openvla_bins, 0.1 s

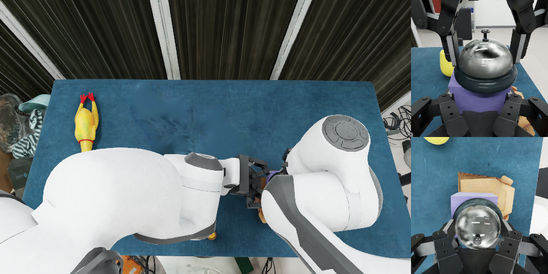R 210 124 720, -1 40 92, 0 92 -40, 63. L 196 138 774, 93 18 33, -5 92 -38, 60. Camera 890, 0 -38 -92

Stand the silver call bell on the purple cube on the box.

128 128 128 128 128 128 69 128 128 128 128 128 128 60
